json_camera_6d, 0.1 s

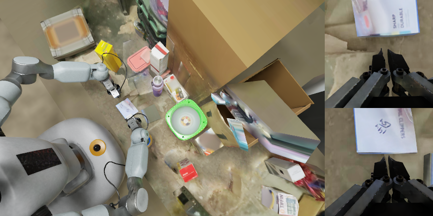R -216 67 1319, -30 -32 90, 85 -52 9, 5. L -311 -79 1341, 19 45 88, -84 53 -9, 7. Camera 1361, 1 -16 -99
{"right": {"position": [-0.216, 0.067, 1.319], "rotation": [-0.441, -0.788, -0.430, 0.847, -0.524, 0.091], "gripper": 0.005}, "left": {"position": [-0.311, -0.079, 1.341], "rotation": [0.502, 0.722, -0.475, -0.844, 0.529, -0.089], "gripper": 0.007}}

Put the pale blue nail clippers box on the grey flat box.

{"right": {"position": [-0.218, 0.071, 1.333], "rotation": [-0.443, -0.782, -0.438, 0.842, -0.530, 0.095], "gripper": 0.004}, "left": {"position": [-0.309, -0.071, 1.355], "rotation": [0.505, 0.707, -0.495, -0.841, 0.533, -0.096], "gripper": 0.006}}
